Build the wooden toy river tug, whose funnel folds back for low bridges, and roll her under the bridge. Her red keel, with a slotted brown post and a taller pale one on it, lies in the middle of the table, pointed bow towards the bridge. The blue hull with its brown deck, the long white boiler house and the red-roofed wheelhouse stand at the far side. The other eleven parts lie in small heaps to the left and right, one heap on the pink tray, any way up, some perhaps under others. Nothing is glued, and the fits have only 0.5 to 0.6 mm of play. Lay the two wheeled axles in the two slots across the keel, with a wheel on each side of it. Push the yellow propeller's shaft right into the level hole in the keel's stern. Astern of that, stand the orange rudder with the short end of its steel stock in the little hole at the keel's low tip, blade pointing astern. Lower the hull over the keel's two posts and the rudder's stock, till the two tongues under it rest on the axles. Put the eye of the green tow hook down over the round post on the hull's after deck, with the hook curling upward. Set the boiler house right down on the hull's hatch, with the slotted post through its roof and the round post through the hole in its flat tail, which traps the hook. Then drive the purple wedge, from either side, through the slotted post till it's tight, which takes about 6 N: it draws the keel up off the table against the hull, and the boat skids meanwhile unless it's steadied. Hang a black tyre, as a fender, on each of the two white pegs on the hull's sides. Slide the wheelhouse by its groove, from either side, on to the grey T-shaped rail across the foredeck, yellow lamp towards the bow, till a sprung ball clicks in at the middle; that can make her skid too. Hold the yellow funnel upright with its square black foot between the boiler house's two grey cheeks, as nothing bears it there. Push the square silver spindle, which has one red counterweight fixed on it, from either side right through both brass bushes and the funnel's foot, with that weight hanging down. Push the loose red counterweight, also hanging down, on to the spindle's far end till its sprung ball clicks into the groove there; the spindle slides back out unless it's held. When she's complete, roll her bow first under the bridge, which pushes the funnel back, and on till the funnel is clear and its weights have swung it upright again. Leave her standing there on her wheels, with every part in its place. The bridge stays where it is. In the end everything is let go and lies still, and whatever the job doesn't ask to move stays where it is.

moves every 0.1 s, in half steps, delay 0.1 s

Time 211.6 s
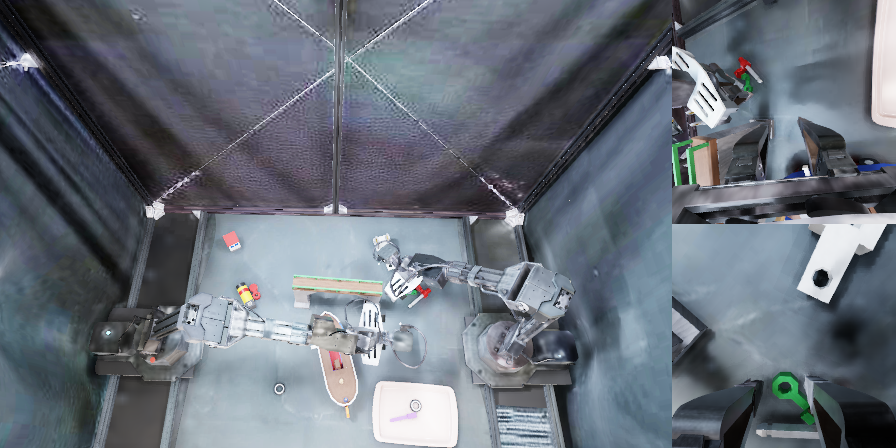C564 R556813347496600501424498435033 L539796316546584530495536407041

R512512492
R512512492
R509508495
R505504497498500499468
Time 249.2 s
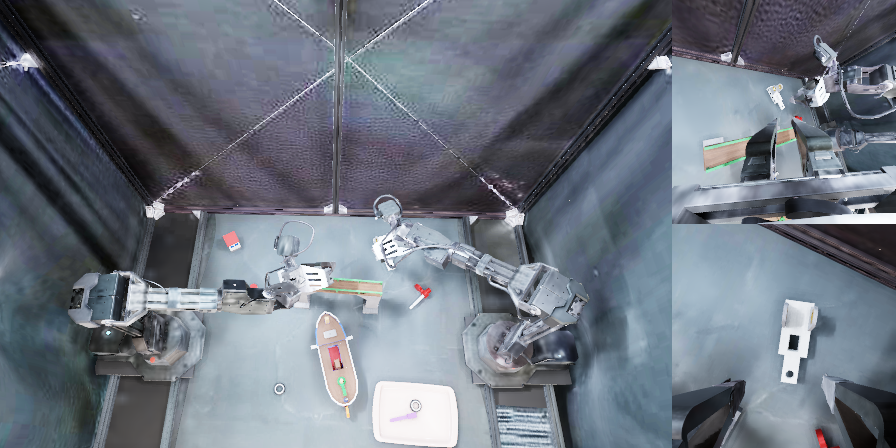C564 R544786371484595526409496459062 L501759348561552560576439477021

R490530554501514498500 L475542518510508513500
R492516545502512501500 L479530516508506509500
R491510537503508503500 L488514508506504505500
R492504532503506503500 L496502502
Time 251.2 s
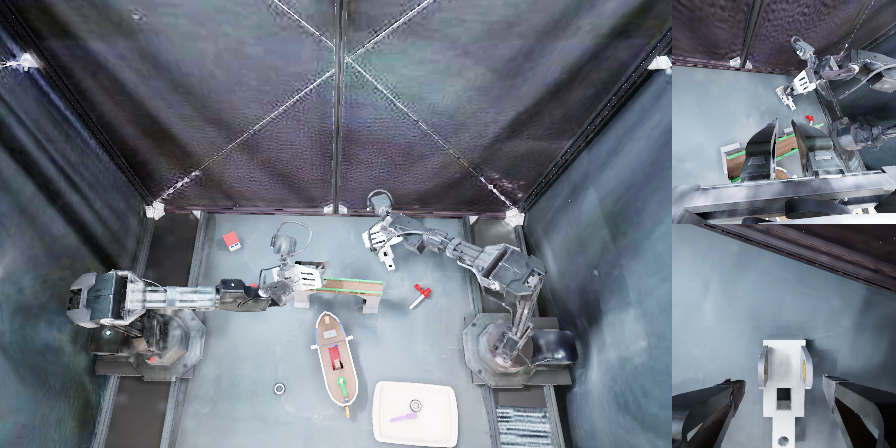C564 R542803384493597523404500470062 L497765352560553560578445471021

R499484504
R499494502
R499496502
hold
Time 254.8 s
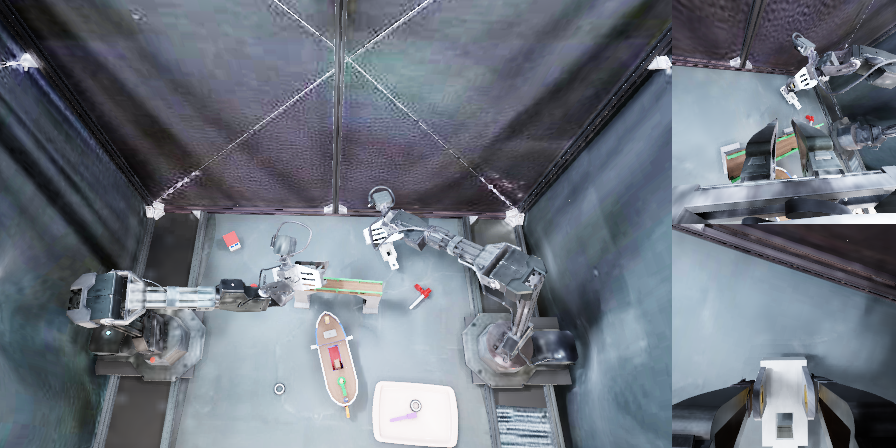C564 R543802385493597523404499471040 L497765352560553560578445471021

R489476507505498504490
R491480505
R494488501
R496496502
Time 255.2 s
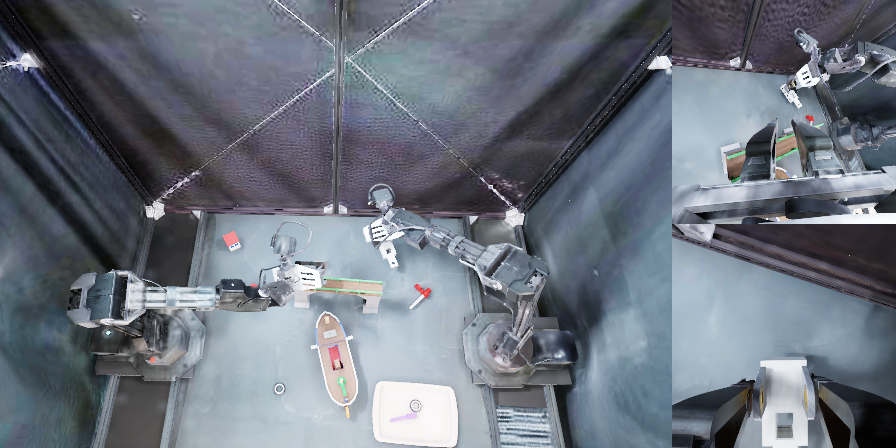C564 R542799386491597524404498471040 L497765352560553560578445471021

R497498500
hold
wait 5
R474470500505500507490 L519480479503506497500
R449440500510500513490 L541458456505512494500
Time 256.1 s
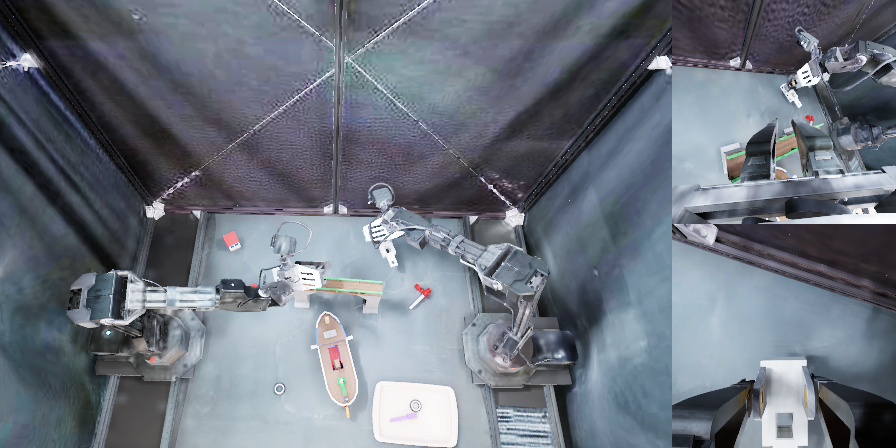C564 R541798387490596525404498471040 L497765351560553560578445471021

R438424494512500517490 L550458435505516497500
R438428488510500516490 L550474422506520502500
R444432490509500515490 L546490421506520505500
R462454493505500509490 L533496447505512504500
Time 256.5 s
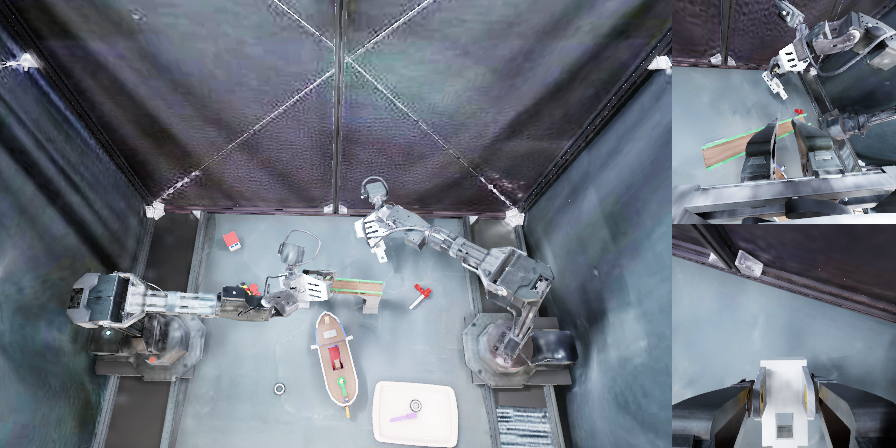C564 R532786386482593531405491471040 L504759341566551556575445462021

R463456491505500509490 L527504445505512507500
R456448488506502512490 L526510436505514509500
R444436483507502516490 L531514420506518512500
R460454486505500509490 L524510442504514508500
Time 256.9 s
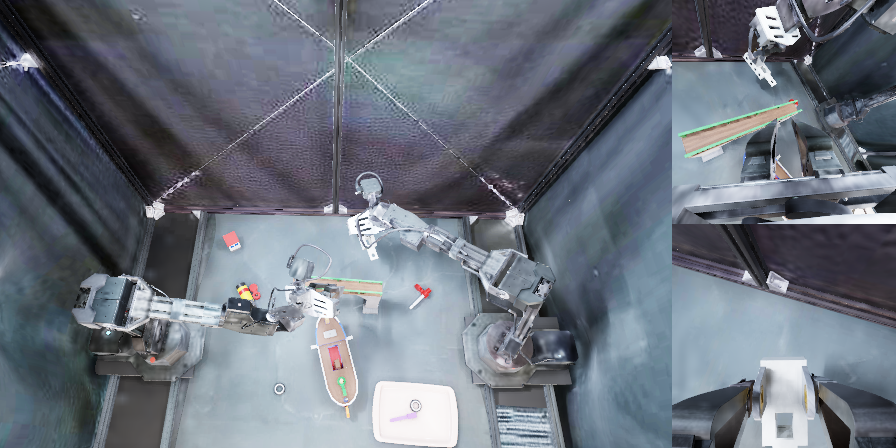C564 R525778385476591535405486471040 L508760331568552552574450455021

R460456486504500511490 L519514441505514509500
R457450483506500512490 L519518435507514511500
R446440477506500515490 L520522418508518512500
R459456480504500511490 L516514439507514508500
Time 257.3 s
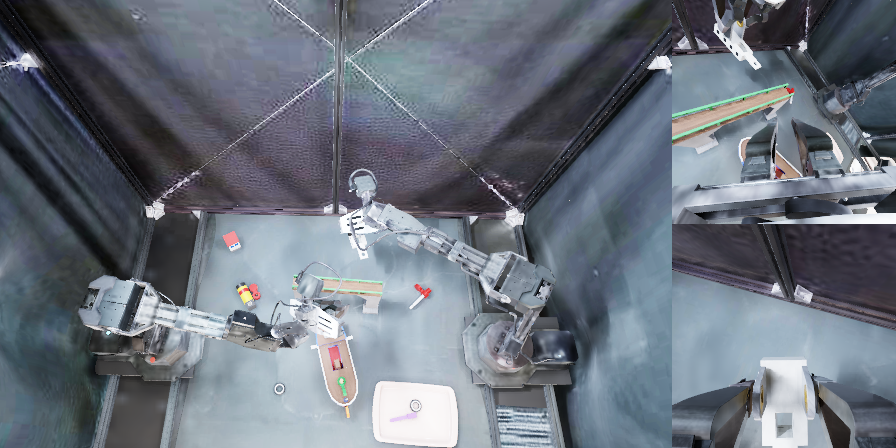C564 R517769382470588537407481470040 L511763321569555548572456447021

R460456476502500510490 L511518442505514509500
R456452475503500513490 L509522435507514511500
R447444467503500515490 L510526421507516513500
R460464473502498510490 L507518437505514509500
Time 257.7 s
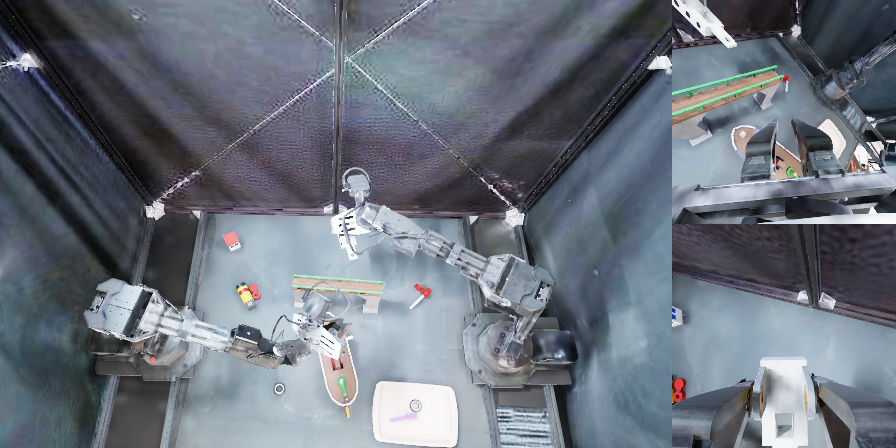C564 R510761378464585539408475470040 L512766311569557544570462440021

R461464469500498510490 L505520440505514509500
R456460465498500512490 L502526437508514512500
R448456456498500512490 L500532423510516513500
R461476466499500507490 L501520439507514508500
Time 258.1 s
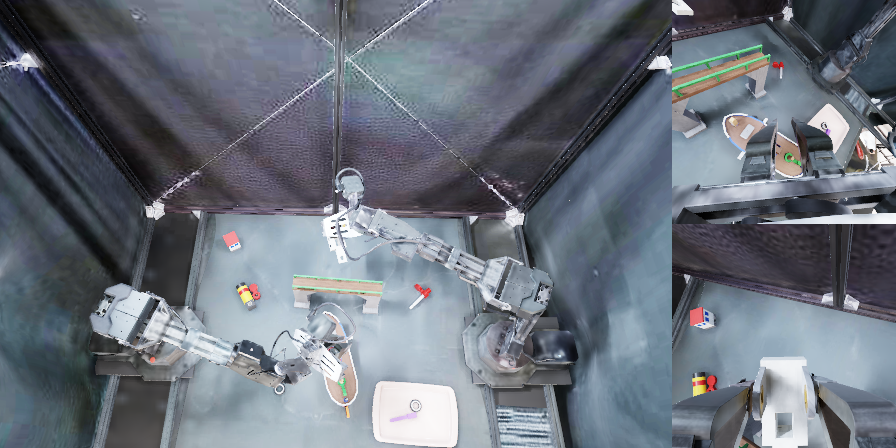C564 R503752373457581540410468469040 L512771300568561541567469433021

R461486459498498506490 L497522441507514511500
R458490453495500506490 L493530438510514513500
R451484440495498506490 L489536427511516514500
R462492454 L492526440505514509500
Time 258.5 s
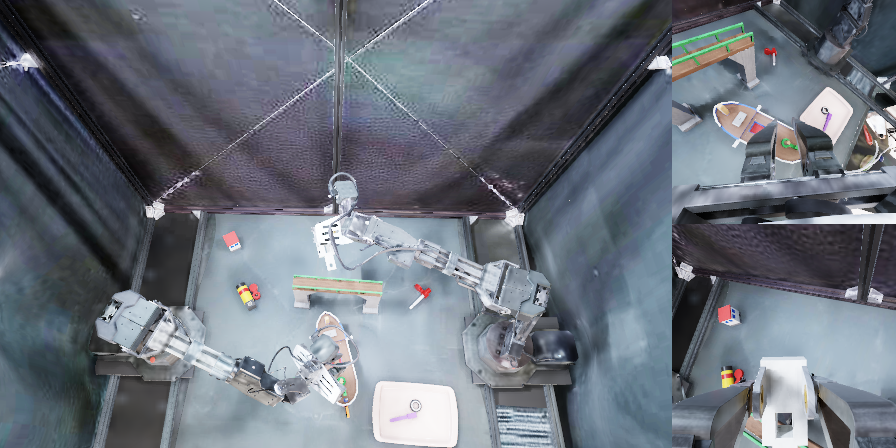C564 R496747365453579538412462470040 L511776290567564539564478426021

R468502451494498501490 L490528446507512511500
R468506444493500499490 L486534445510514513500
R464508430492500501490 L480544435513516516500
R467518417491498498490 L476550434513516516500
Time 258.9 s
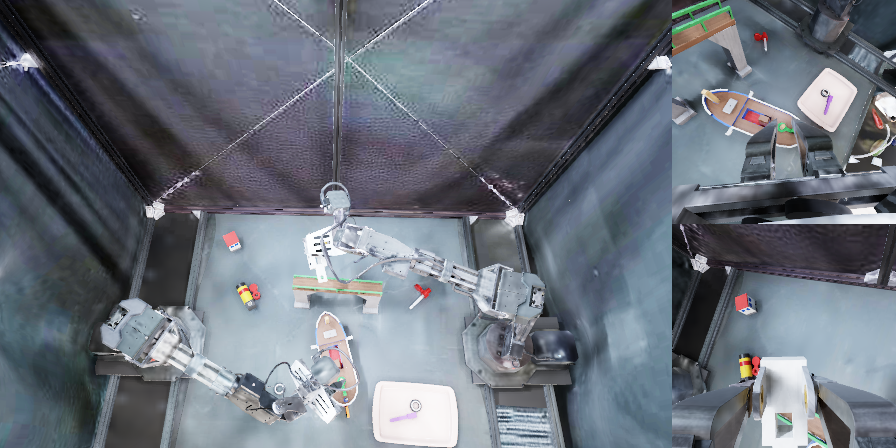C564 R491744356451579535413459471040 L508781281565567537559487420021

R474528415491498495490 L474554446513514516500
R480534420491498492490 L474558459513512516500
R488542423492498488490 L486536473507508511500
R496550425491500485490 L491518485503504505500
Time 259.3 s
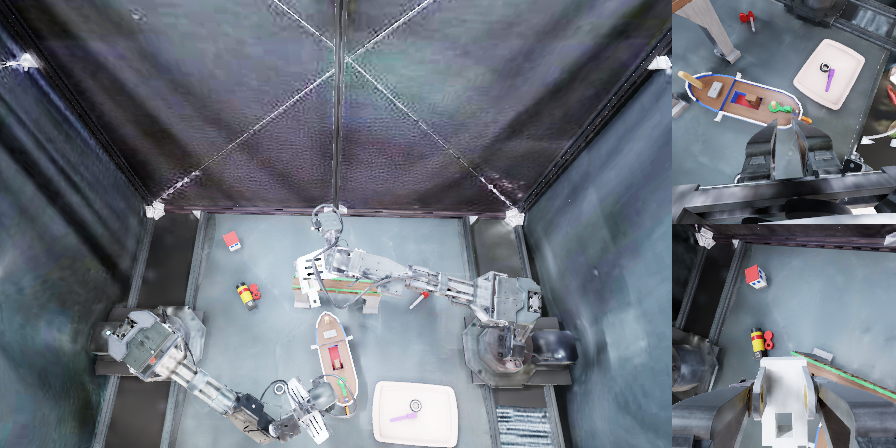C564 R487747341451582530413459472040 L504790272562570536553498415021

R501556426493500484490 L498506493
R501544452494500488490 L500504497
R511556455495500483490 L500504497
R519568451495502481490 L500504497
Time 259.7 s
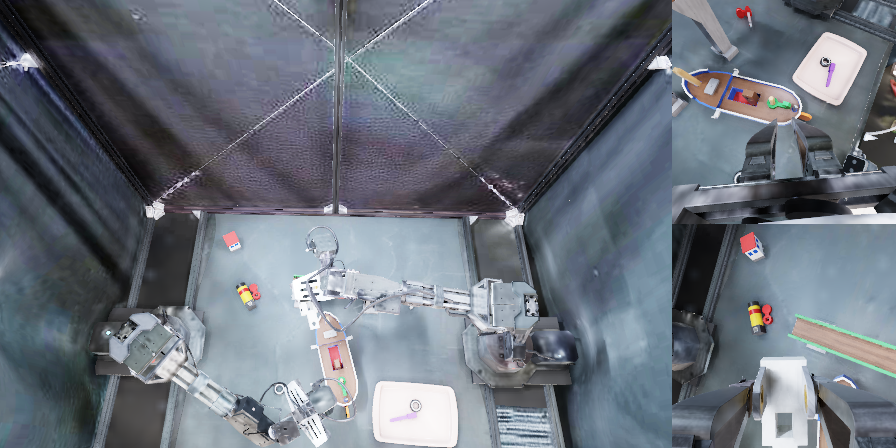C564 R487751330455585527411462473040 L503792271561571536552499415021

R522578441495500478490
R515560450495498483490 L501500496
R518562455497500482490 L501498496
R526572455498502477490
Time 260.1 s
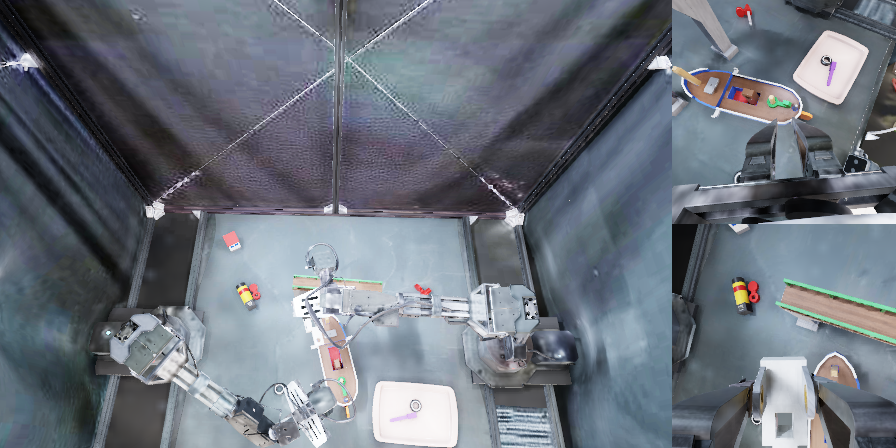C564 R489758321462589524409468474040 L503792271561571536552500414021

R533584447497502475490
R523564459499500482490
R527564463501500480490
R535572466500502477490
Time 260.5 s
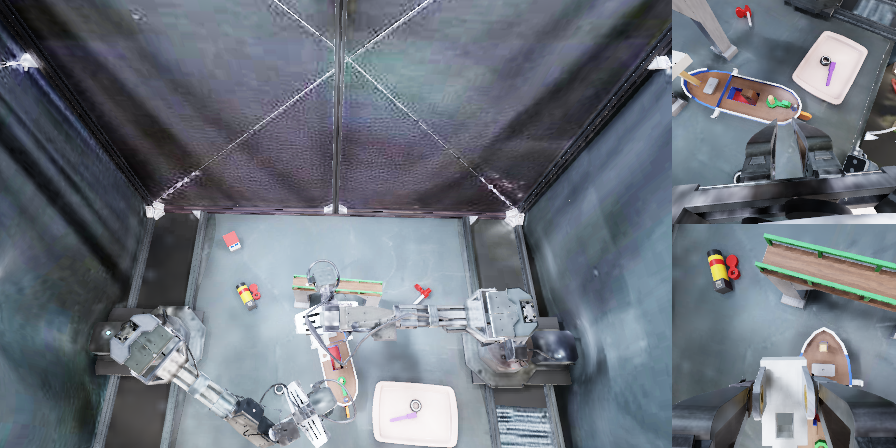C564 R493766314470593523406476475040 L503792271561571536552500414021

R538576459500500474490
R532566467501500480490
R530556473501500483490
R528554481501502483490
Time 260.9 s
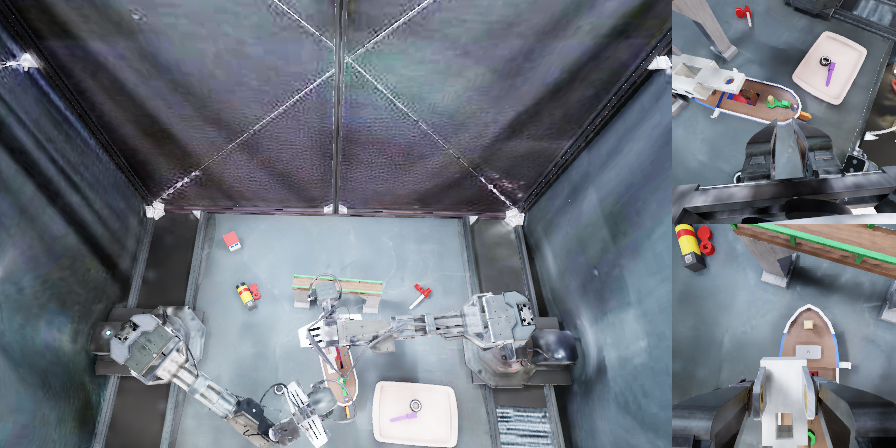C564 R498774308479595523404485476040 L503792271561571536552499414021

R527552483503502484490
R524546483503500484490
R523540485503500487490
R520538488503500487490
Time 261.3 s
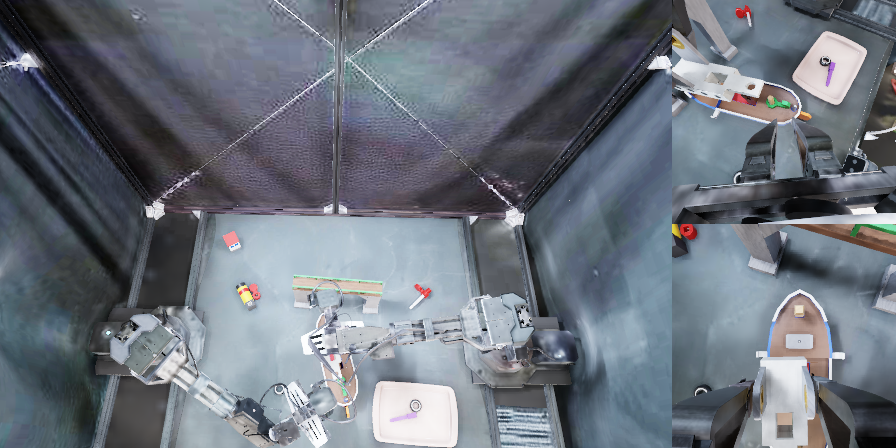C564 R500779305484596523404489476040 L503792271561571536552499414021

R519536489502500488490
R520538491503500487490
R520536491502502488490
R518534491502502488490
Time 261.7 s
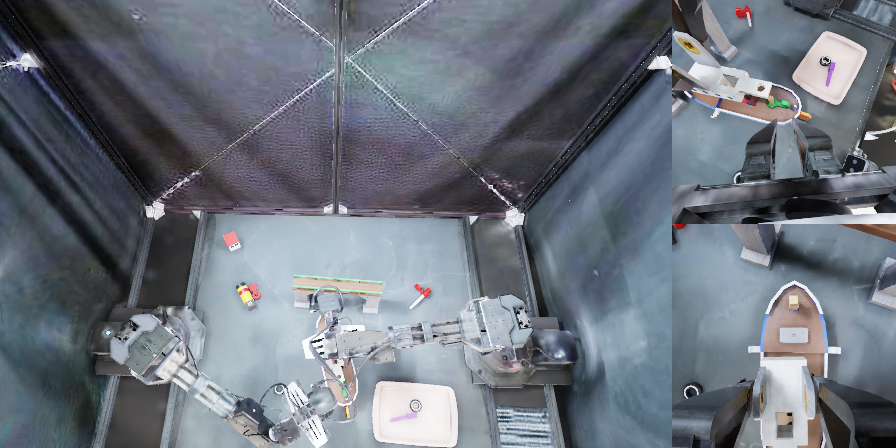C564 R502781304486596523403492476040 L503792271561571536552500414021

R517530495502502491490
R513526497502500491490
R511522499501500493490
R511522499501500493490
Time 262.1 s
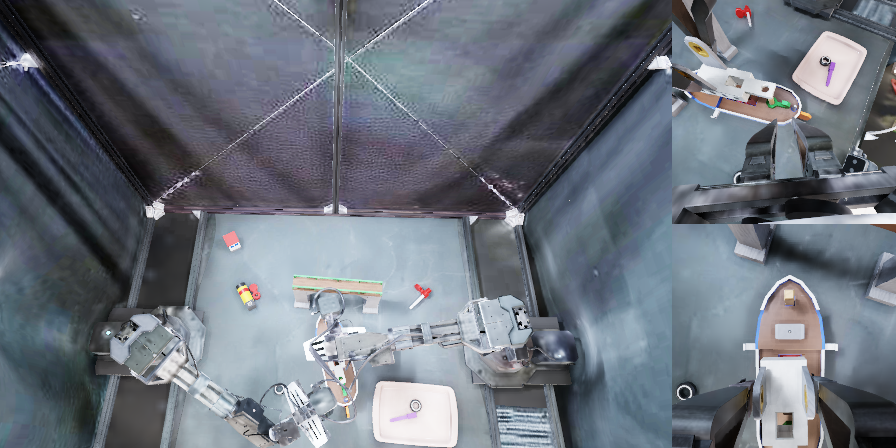C564 R503783303488596523403494476040 L503792271561571536552500414021

R510522498502500494490
R510518498502500494490
R504510498
R503506500
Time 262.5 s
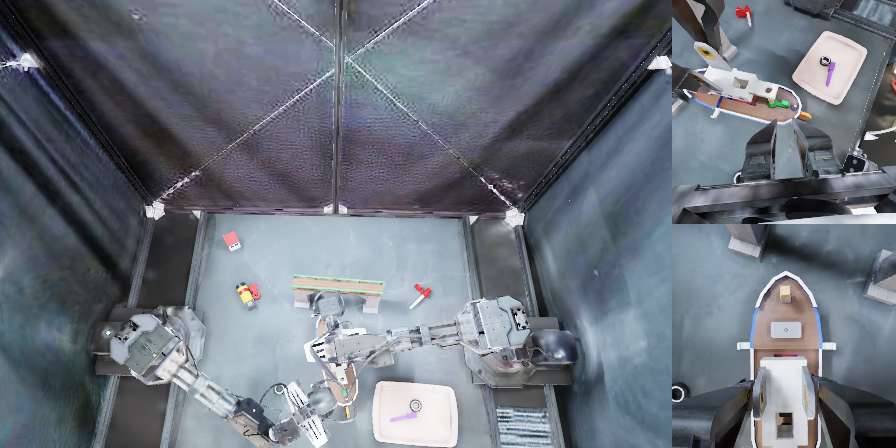C564 R503785302490597524403496476040 L503792271561571536552499414021

hold
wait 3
R502498501
R500496503503502500490
R502496501
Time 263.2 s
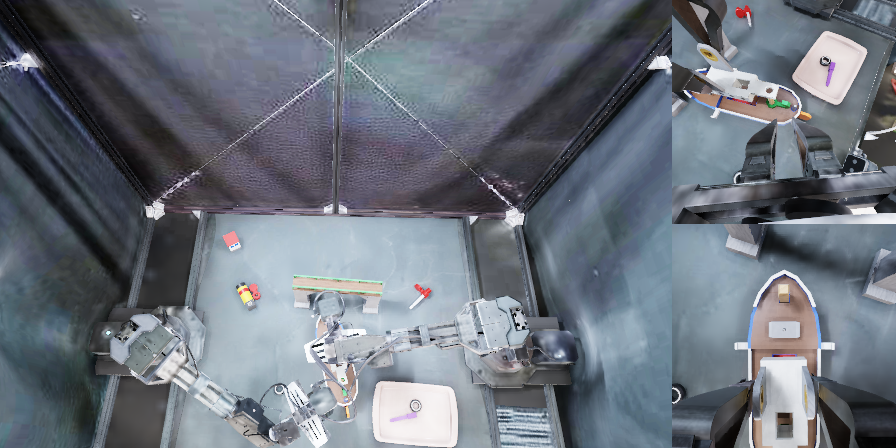C564 R504785303491597525403497476040 L503792271561571536552499414021

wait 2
R498496499
R497502500
R497506500
R497510500
R498512499
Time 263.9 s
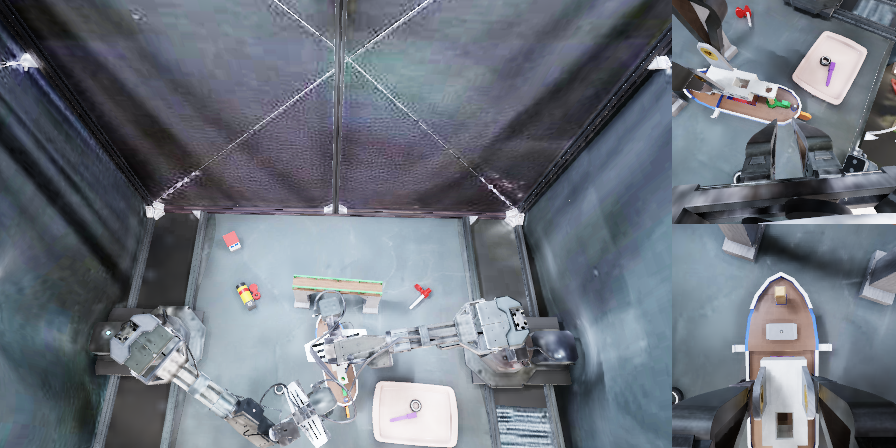C564 R504786303492596526403498477040 L503792271561571536552500414021

R500514500
R503516500
R501512498
R503508500
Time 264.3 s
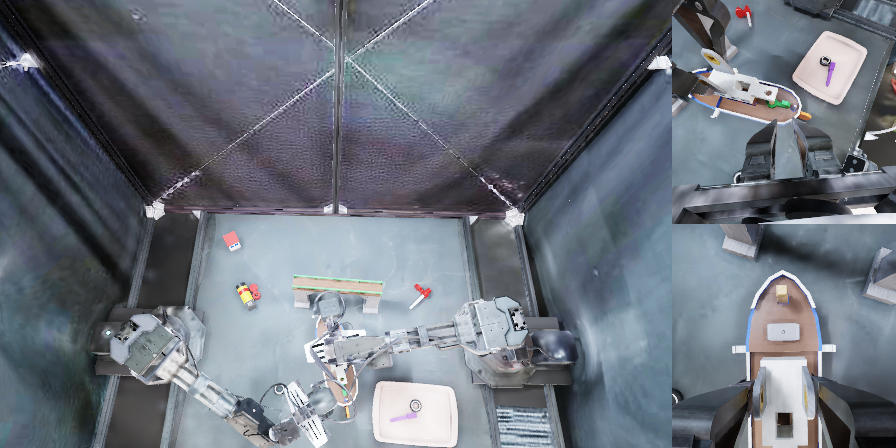C564 R504787303491596525403497477040 L503792271561571536552500414021

R503506500
R503506500
R503506500
R503506500
R503504500
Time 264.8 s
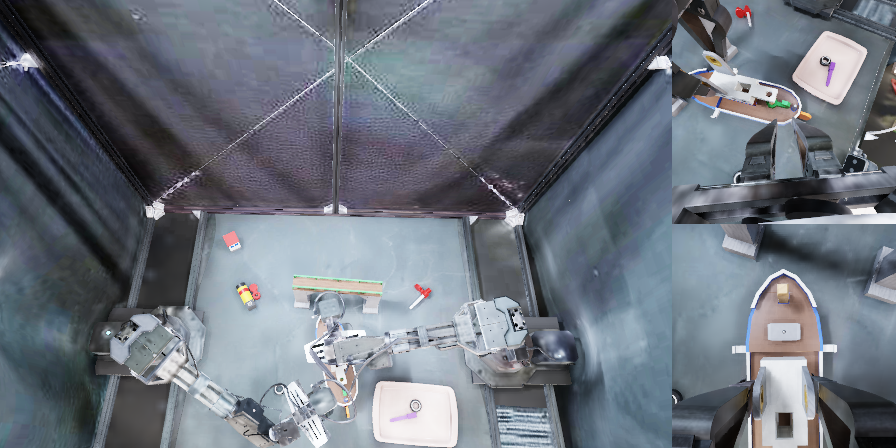C564 R504788303491596525403497477040 L503792271561571536552500414021

hold
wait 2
R500506503
R500510500
R499512502
